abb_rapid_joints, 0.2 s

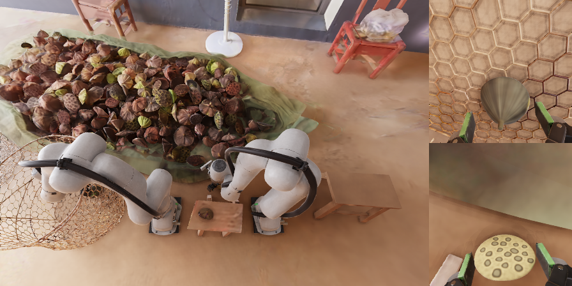R joints 36 4 26 -168 -10 171 30, 138 -6 23, 0 0 -100, 69 -73 0, 87. L joints 67 24 10 -126 -5 133 -54, 100 773 32, -6 -27 -96, 68 69 -24, 88. Camera -195 33 1257, 46 -2 -89, 0 -100 2
T_ROB_R: MoveAbsJ [36.3,3.5,26.1,-167.6,-9.7,170.6,29.8], vmax, fine, tool0;
T_ROB_R: g_MoveTo 87.4;
T_ROB_L: MoveAbsJ [67.4,24.1,10.2,-125.8,-5.0,133.2,-53.8], vmax, fine, tool0;
T_ROB_L: g_MoveTo 87.6;

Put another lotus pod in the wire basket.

T_ROB_R: MoveAbsJ [36.3,3.7,26.0,-167.3,-9.6,170.6,29.8], vmax, fine, tool0;
T_ROB_R: g_MoveTo 87.6;
T_ROB_L: g_MoveTo 87.4;
